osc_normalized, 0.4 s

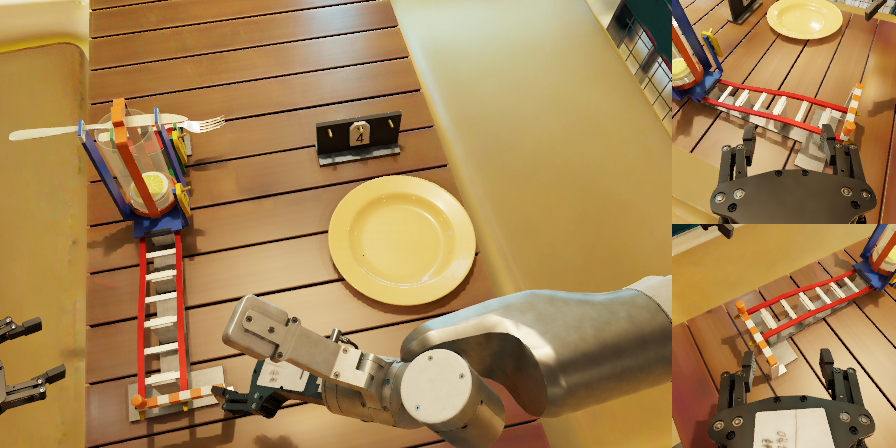R 306 148 196, 42 73 -54, 88 -48 4, 58. L 361 363 189, 41 -82 -41, -89 -45 0, 59. Camera 113 78 809, 49 -9 -87, -18 -98 0

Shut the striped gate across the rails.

[0.034, -0.088, 0.035, 0.135, -0.060, -0.162, -0.71, 0.000, 0.000, 0.000, 0.000, 0.000, 0.000, -0.72]
